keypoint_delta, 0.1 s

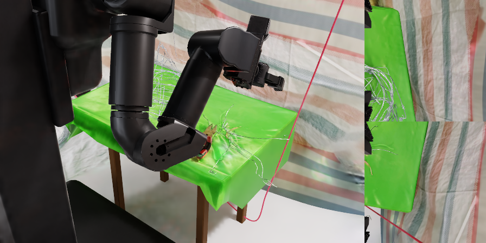R 211 534 1040, 29 60 74, 92 4 -39, 82. L -198 521 1379, 65 56 51, 63 -2 -78, 82. Camera 755, 0 54 84, 100 0 0

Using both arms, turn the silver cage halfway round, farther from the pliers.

R479492514510497499489508497 L500500515495507482526500481
